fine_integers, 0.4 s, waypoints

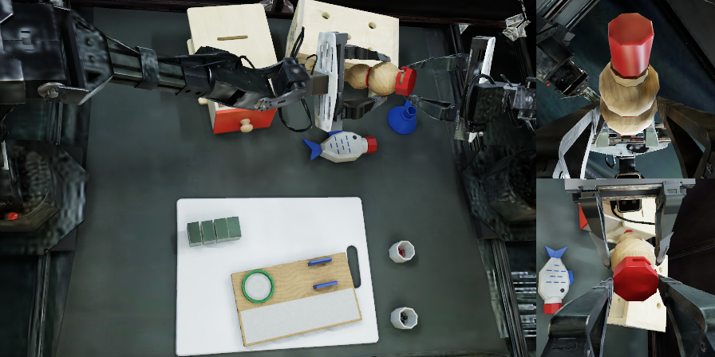R 116 -159 255, 40 76 -51, 75 5 66, 42. L 133 -121 233, 25 -95 -17, 75 8 65, 52. Camera -252 200 863, 32 -18 -93, -6 -98 17
11577,-15871,25502,-14768,-21973,-14978,4183,13306,-12065,23279,15031,9233,-4313,5174

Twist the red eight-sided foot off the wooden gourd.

10972,-16561,25775,-14644,-21874,-15030,2957,13120,-12069,23209,15095,9179,-4360,3948
